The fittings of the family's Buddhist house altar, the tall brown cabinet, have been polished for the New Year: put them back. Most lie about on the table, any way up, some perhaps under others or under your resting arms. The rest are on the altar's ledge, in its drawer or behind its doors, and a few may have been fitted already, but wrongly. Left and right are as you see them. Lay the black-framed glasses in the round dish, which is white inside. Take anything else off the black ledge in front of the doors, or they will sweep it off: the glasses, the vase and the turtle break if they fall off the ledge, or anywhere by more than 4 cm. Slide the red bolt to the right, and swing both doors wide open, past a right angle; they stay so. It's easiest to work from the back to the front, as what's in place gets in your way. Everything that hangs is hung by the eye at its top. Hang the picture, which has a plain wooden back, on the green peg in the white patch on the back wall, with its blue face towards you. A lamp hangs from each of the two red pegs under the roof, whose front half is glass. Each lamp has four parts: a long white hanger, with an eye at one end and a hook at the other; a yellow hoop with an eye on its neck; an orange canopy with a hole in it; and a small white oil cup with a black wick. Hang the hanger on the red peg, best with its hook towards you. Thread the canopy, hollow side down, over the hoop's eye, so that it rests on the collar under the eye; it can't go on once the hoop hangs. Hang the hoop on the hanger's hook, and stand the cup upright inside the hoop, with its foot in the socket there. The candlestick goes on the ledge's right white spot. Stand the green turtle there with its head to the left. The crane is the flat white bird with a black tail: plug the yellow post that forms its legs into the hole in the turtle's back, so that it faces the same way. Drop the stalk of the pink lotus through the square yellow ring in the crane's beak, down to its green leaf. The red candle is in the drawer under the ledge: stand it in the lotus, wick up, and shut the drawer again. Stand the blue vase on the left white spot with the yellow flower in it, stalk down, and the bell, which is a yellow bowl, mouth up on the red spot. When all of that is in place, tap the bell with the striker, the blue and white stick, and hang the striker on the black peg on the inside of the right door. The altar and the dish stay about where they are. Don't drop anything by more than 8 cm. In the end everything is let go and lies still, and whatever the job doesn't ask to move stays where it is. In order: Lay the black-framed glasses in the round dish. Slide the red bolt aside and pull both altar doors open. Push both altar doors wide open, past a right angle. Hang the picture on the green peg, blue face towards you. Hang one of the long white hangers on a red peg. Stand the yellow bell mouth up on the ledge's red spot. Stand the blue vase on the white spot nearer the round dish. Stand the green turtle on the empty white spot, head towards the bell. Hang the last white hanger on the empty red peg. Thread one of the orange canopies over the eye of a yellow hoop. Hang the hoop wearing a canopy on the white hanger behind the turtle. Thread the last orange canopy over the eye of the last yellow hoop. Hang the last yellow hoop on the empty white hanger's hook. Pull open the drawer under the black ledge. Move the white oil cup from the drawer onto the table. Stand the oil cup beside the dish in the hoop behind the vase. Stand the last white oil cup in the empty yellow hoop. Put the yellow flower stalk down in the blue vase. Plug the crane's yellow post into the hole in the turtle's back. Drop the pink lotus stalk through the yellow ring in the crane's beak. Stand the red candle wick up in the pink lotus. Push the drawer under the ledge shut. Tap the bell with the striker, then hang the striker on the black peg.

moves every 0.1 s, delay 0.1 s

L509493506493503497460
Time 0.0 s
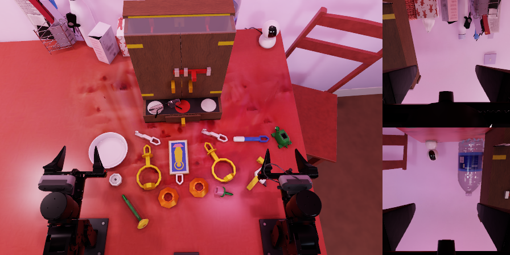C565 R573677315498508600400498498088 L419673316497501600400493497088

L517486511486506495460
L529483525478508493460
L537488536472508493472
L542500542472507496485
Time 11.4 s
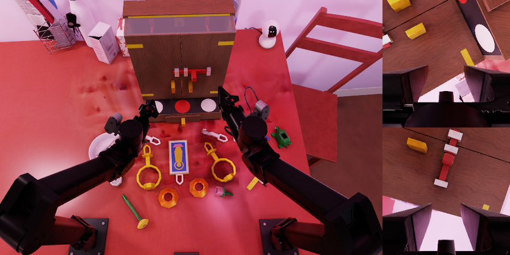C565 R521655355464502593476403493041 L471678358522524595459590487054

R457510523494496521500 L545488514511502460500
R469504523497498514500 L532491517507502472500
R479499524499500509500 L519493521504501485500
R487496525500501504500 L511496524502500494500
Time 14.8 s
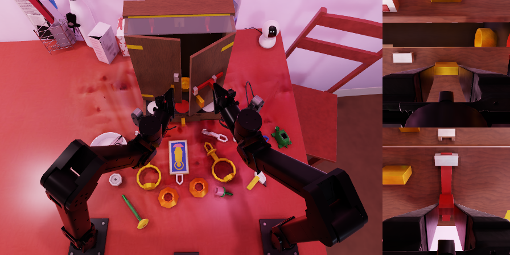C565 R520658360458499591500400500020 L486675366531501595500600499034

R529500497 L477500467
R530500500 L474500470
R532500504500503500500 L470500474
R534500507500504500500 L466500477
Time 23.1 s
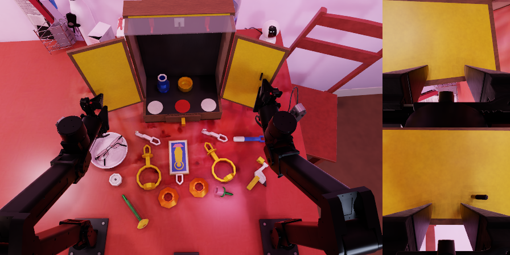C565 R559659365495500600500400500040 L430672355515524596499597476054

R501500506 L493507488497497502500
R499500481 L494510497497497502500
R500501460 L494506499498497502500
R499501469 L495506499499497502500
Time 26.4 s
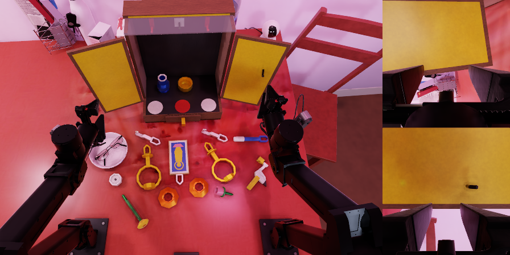C565 R561658358494499600501400499040 L430672350515527595494596473076

L534506496496525525500
L536510493496528528500
L534512490497529529500
L532513487499530529500
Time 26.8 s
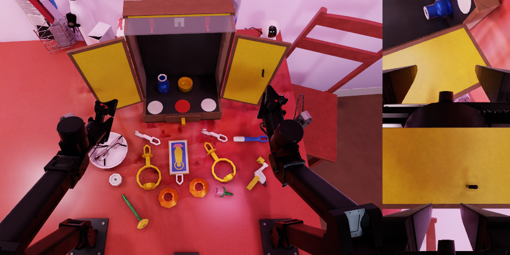C565 R561658358494499600501400499040 L440674349532537587464590475088

L531511485501531528500
L531509483503532526500
L530508482504533525500
L528507481506534524500
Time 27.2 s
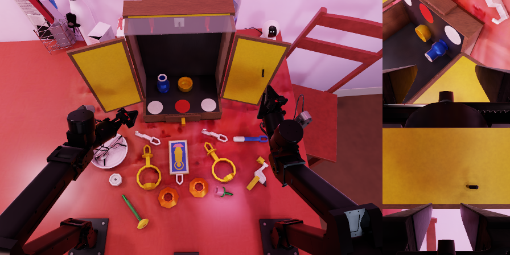C565 R561658358494499600501400499040 L454678343550553569427569500088

L527507481507534523500
L526506480508534522500
L525505480509534521500
L522506481511535520500
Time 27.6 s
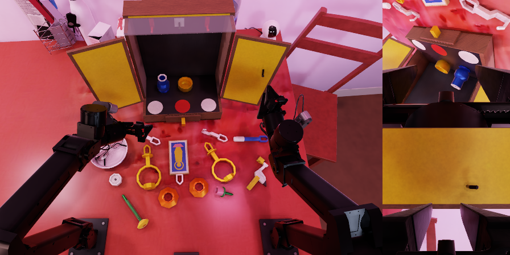C565 R561658358494499600501400499040 L465681336559564550419545538088

L521507482511535519500
L520507483512535519500
L519508484513534519500
L517509487513534519500
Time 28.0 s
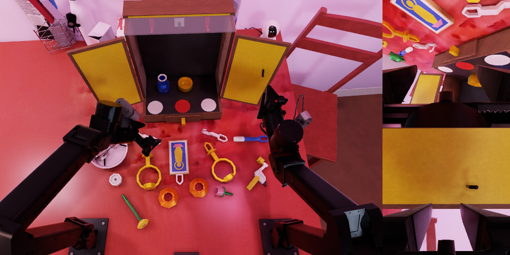C565 R561658358494499600501400499040 L473683330560573533436519575088

L515511489514534520500
L514512490514534519500
L513513491513534519500
L511514493512534518500
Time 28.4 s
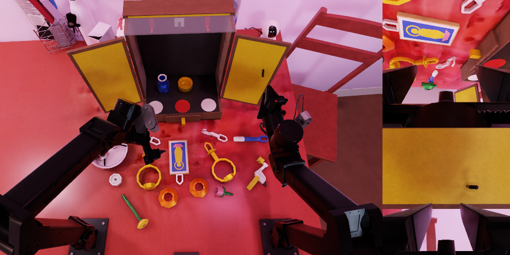C565 R561658358494499600501400499040 L479687326553582521472494596088

L510515493512534518500
L510516493511535518500
L511516493510536518500
L509516493509536517500
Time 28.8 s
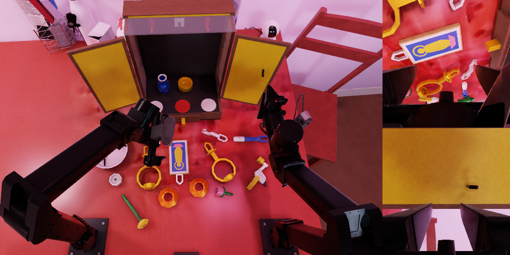C565 R561658358494499600501400499040 L484692324541590513519478596088

L509517492508536517500
L508517492507537516500
L508517492506537516500
L507517492505537515500
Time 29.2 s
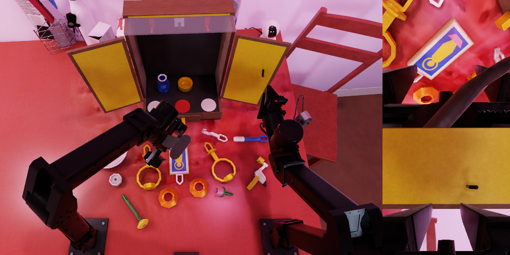C565 R561658358494499600501400499040 L488698322526596507563477574088

L506517491503538515500
L506518490502538515500
L505518489501538516500
L503515490500532513500
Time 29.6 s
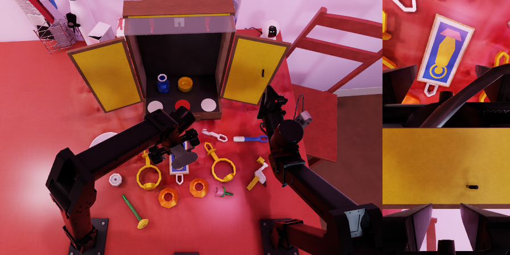C565 R561658358494499600501400499040 L491704320511599504593488535088

L501512491499526511500
L498506494498515507500
L497503495498507504500
L496502496498502502500
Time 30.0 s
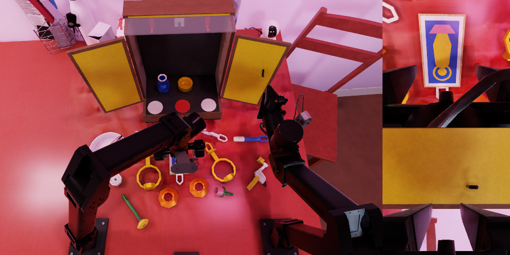C565 R561658358494499600501400499040 L493707319502600503600497508088

L497502497
L497502497
L497502496
L497502496
L497502497
L497502497
L497502496
L497502496
L497502497
L497502497
L497502497
L497502496
L497502496
L497502497
L497502497
L497502497
L497502497
L497502497
L498502497
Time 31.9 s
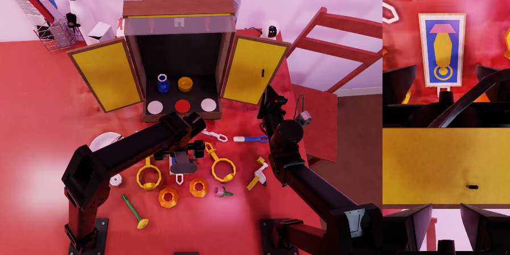C565 R561658358494499600501400499040 L492707319502600503600498507088

L499501498
hold
hold
hold
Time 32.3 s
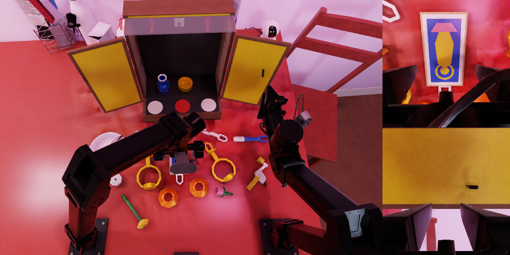C565 R561658358494499600501400499040 L492708318501600502600499507088

L500511499
L500522500
L501525500
L502520502
L503510502
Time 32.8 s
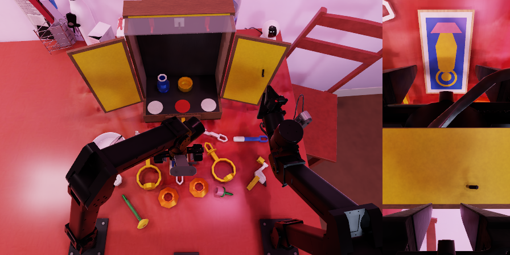C565 R561658358494499600501400499040 L491714318500600501600500507088

L502504501
hold
hold
L501500500500500500460
